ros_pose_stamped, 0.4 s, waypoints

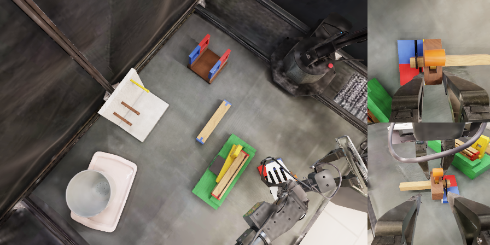R -204 -182 97, 44 80 -40, 87 -49 -1, 35. L -148 -103 45, -13 -26 -96, -88 48 -1, 24. Camera 97 35 766, 12 -14 -98, -77 -64 0
right_pose: {position: {x: -0.2043, y: -0.1823, z: 0.0971}, orientation: {x: -0.724, y: -0.422, z: -0.468, w: 0.281}}
right_gripper: {position: 0.0352}
left_pose: {position: {x: -0.1478, y: -0.1028, z: 0.0453}, orientation: {x: 0.504, y: -0.851, z: 0.078, w: 0.124}}
left_gripper: {position: 0.0238}

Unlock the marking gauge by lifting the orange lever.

right_pose: {position: {x: -0.2024, y: -0.1822, z: 0.0969}, orientation: {x: -0.724, y: -0.422, z: -0.470, w: 0.279}}
right_gripper: {position: 0.0356}
left_pose: {position: {x: -0.1670, y: -0.1083, z: 0.0410}, orientation: {x: 0.498, y: -0.852, z: 0.082, w: 0.137}}
left_gripper: {position: 0.0000}
